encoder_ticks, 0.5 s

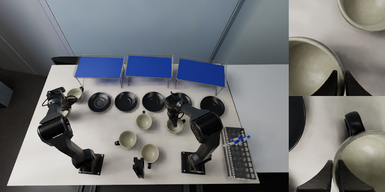R joints 33 100 -53 -8 55 111, 252 -196 63, 0 -18 -98, -100 -9 1, 8. L joints 33 97 -62 -1 46 1, 305 457 92, 15 6 -99, 43 -90 1, 8. Camera -129 -18 986, 50 0 -86, 0 -100 0
2425,3184,1440,1958,2675,3314,8,2421,3156,1344,2033,2571,2056,8

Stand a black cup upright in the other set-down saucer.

2423,3145,1404,1965,2745,3297,0,2421,3156,1344,2033,2571,2056,0
